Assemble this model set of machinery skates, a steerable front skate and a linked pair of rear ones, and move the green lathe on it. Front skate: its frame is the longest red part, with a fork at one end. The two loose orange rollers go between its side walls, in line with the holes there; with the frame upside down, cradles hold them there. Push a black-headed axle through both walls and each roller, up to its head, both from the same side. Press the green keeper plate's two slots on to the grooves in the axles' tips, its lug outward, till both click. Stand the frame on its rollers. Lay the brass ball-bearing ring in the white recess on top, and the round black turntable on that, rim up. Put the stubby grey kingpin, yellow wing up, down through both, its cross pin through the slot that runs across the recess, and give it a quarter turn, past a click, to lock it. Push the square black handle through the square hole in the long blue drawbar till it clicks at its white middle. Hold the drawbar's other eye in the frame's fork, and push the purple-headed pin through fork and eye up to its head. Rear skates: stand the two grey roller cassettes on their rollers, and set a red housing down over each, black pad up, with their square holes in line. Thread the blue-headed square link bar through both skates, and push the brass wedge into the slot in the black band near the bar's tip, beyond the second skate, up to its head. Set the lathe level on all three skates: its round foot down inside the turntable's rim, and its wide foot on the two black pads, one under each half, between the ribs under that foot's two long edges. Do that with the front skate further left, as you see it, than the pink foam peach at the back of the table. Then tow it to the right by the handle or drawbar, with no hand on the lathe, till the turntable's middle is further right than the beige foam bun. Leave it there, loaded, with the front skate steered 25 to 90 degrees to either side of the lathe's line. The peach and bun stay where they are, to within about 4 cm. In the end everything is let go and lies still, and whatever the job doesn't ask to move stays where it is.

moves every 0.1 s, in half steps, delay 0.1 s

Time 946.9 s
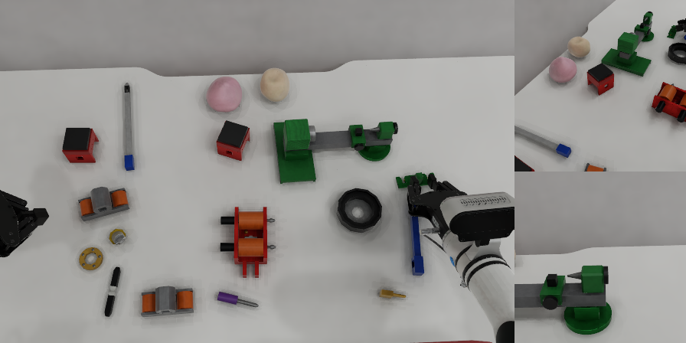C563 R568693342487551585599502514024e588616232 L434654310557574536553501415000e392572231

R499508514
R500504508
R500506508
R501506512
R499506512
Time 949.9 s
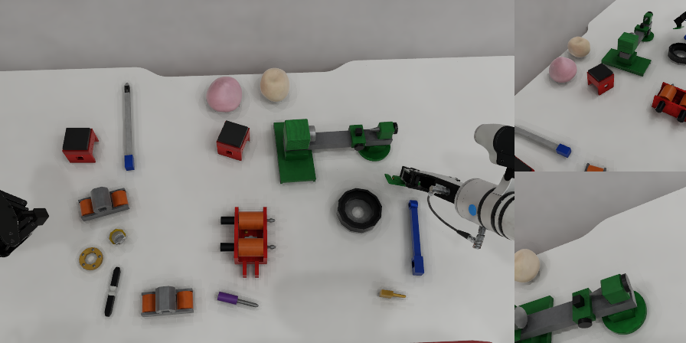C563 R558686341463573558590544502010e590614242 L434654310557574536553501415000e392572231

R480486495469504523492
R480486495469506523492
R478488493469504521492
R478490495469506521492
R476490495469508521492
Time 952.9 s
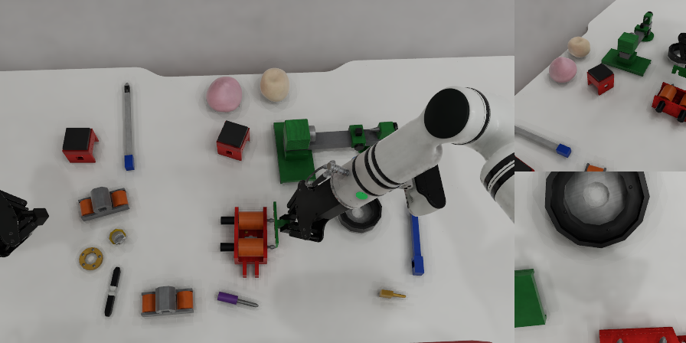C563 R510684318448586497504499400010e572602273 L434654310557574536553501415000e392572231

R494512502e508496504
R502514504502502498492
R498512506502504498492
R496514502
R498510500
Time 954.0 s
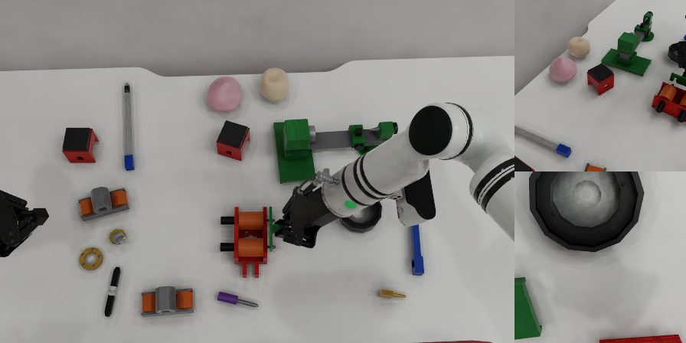C563 R509688318450587499501500400010e572602272 L434654310557574536553501415000e392572231

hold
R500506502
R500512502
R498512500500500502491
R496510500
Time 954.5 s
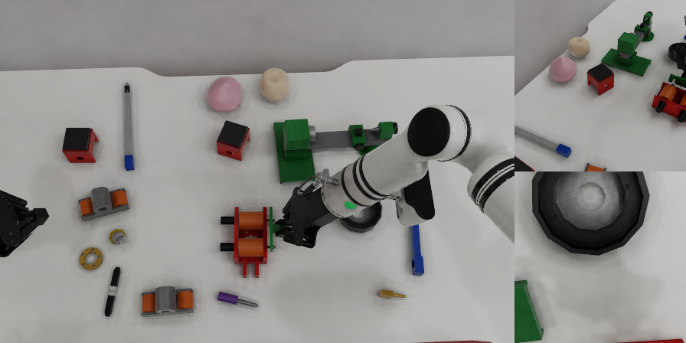C563 R509690318450587500501500400010e571602273 L434654310557574536553501415000e392572231

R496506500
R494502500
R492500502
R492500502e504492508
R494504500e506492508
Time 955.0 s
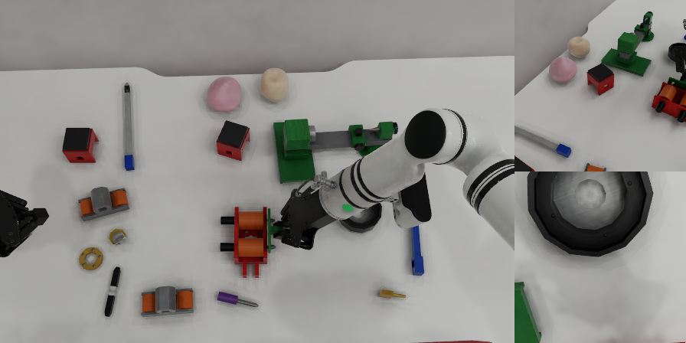C563 R508691318449586500501500400010e570602273 L434654310557574536553501415000e392572231

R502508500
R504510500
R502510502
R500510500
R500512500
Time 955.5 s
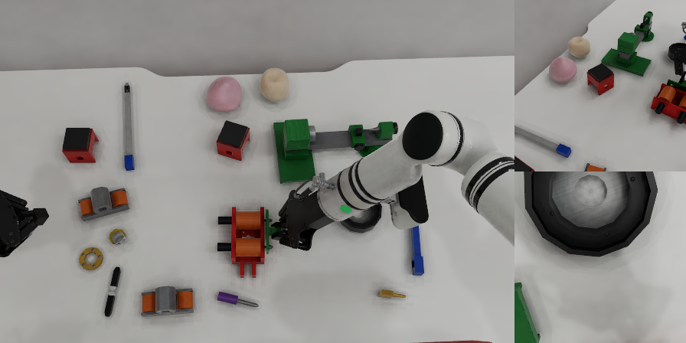C563 R507693318449586500501500400010e569601274 L434654310557574536553501415000e392572231

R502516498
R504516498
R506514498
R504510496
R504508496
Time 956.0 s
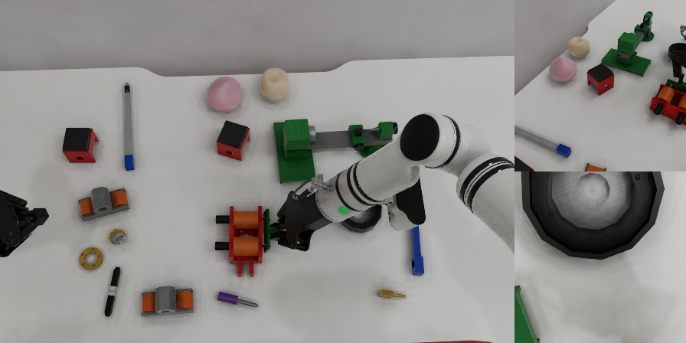C563 R507694318449586500501500400010e568600275 L434654310557574536553501415000e392572231

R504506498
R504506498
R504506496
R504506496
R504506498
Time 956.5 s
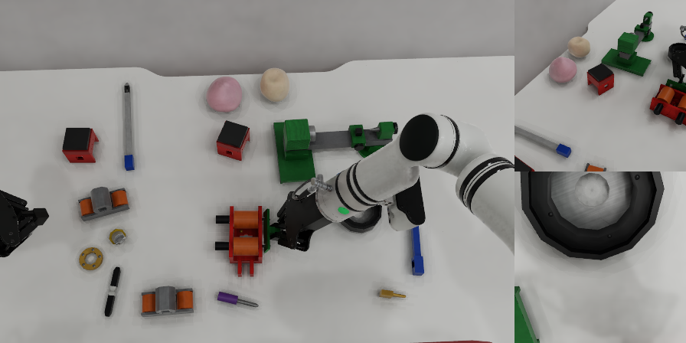C563 R507694318449586500501500400010e568600275 L434654310557574536553501415000e392572231

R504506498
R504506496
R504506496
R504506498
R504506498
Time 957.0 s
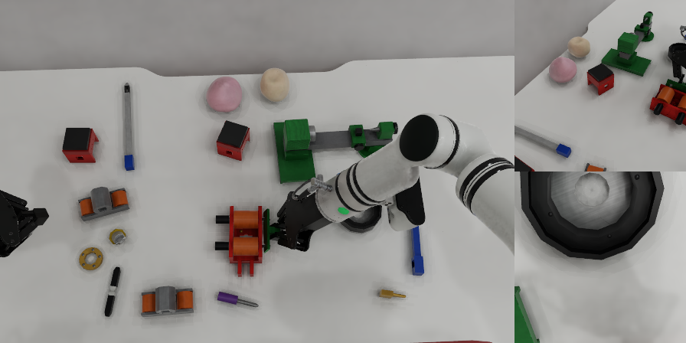C563 R507694318449586500501500400010e568600275 L434654310557574536553501415000e392572231

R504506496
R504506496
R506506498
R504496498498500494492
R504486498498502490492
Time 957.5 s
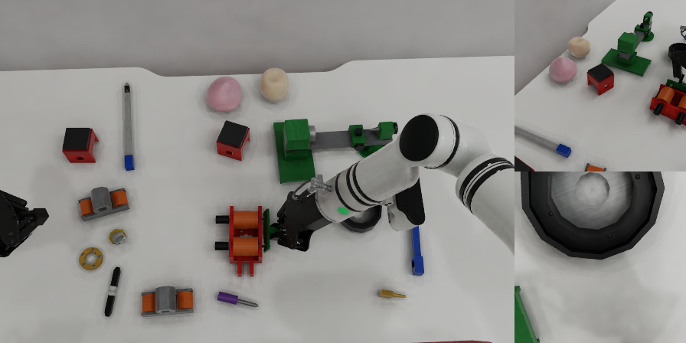C563 R507694318449586500500500400010e568600275 L434654310557574536553501415000e392572231

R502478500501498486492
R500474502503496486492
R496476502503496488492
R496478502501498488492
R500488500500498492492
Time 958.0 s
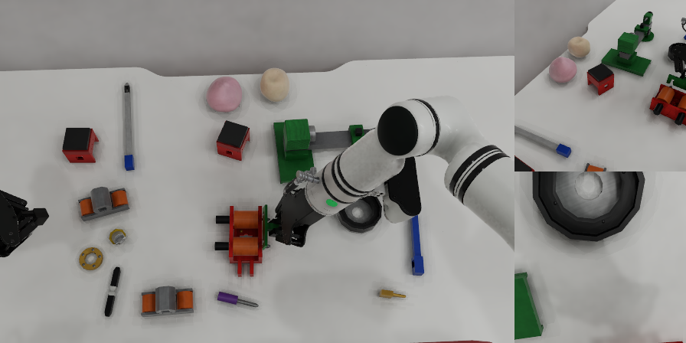C563 R506689318459591500500499400010e568599276 L434654310557574536553501415000e392572231

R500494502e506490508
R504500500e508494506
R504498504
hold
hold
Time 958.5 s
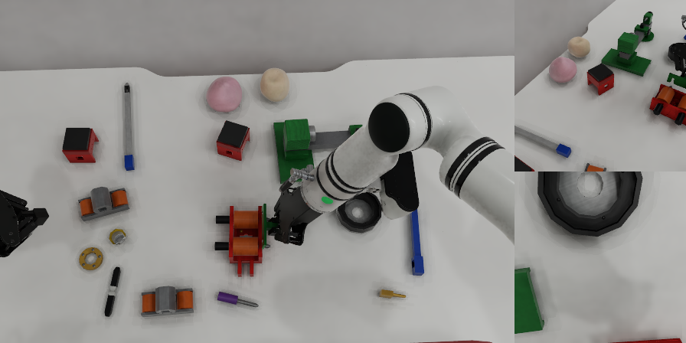C563 R506688318461592499501500400010e568597277 L434654310557574536553501415000e392572231

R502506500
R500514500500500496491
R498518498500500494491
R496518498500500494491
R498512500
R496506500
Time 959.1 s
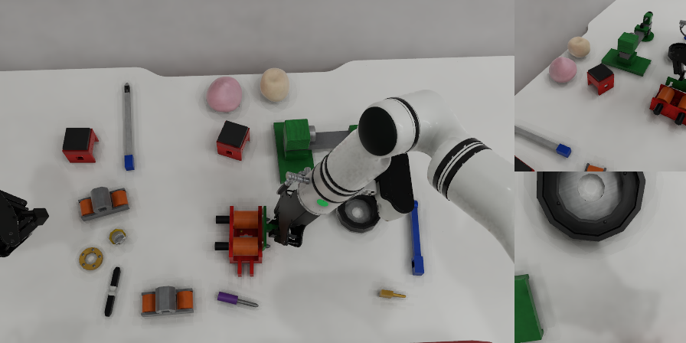C563 R506691318464593500500500400010e565597278 L434654310557574536553501415000e392572231

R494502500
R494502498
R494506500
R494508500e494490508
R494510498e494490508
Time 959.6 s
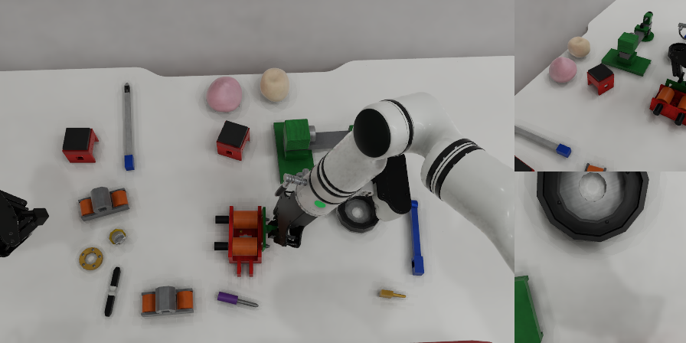C563 R506693318464593500501500400010e563596278 L434654310557574536553501415000e392572231

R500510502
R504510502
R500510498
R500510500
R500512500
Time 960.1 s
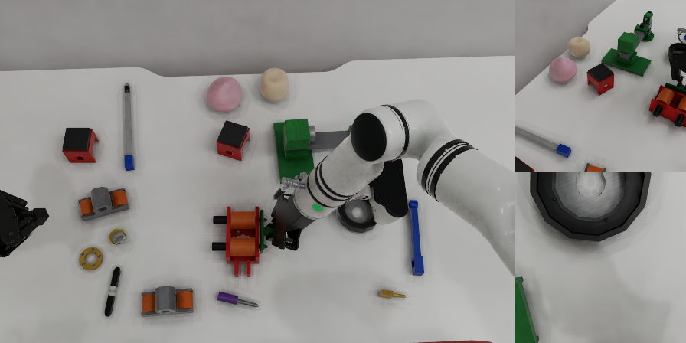C563 R505695318464593500501500400010e561595279 L434654310557574536553501415000e392572231

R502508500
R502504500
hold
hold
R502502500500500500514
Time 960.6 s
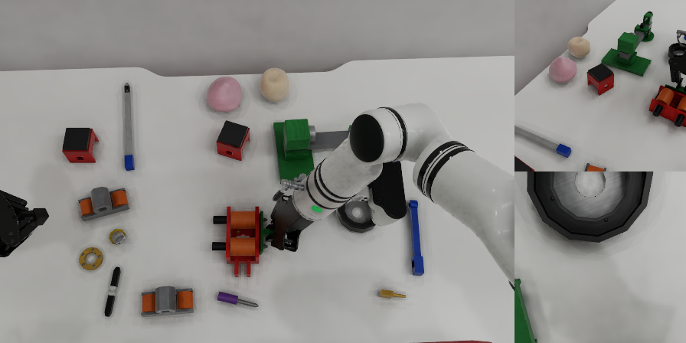C563 R505696318464593500501500400010e560595278 L434654310557574536553501415000e392572231

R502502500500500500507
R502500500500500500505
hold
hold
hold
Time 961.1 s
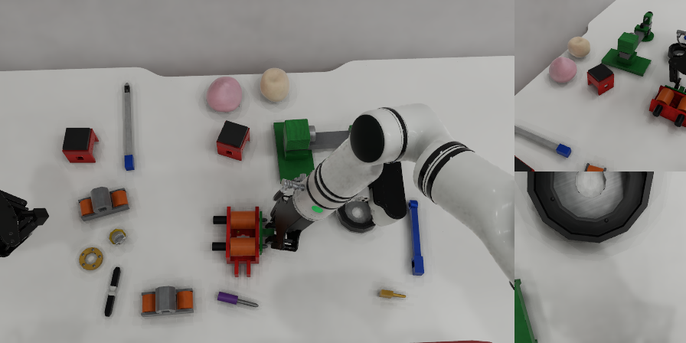C563 R505696318464593500501500400017e561595278 L434654310557574536553501415000e392572231

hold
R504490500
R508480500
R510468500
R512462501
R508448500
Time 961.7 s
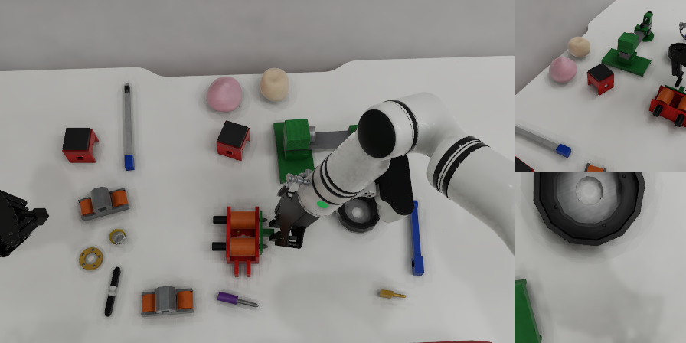C563 R507690318464593500500500400017e567595279 L434654310557574536553501415000e392572231

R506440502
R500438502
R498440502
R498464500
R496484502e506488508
